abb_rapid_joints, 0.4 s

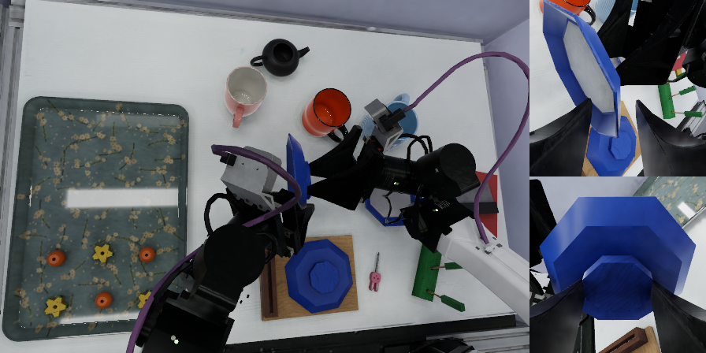R joints 21 111 65 40 -58 45, 377 9 192, 18 98 -4, 64 -15 -76, 60. L joints -27 77 57 0 18 -37, 336 51 236, 65 -69 -32, -39 -66 64, 40. Camera 300 200 708, 15 -21 -97, -2 -98 21
T_ROB_R: MoveAbsJ [21.2,110.5,65.2,40.1,-58.3,44.9], vmax, fine, tool0;
T_ROB_R: g_MoveTo 59.8;
T_ROB_L: MoveAbsJ [-27.4,76.8,56.8,0.5,18.0,-36.5], vmax, fine, tool0;
T_ROB_L: g_MoveTo 40.4;

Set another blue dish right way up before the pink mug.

T_ROB_R: MoveAbsJ [21.2,110.6,65.3,40.1,-57.9,44.5], vmax, fine, tool0;
T_ROB_R: g_MoveTo 19.1;
T_ROB_L: MoveAbsJ [-27.3,76.5,56.8,0.3,18.3,-36.6], vmax, fine, tool0;
T_ROB_L: g_MoveTo 0.0;
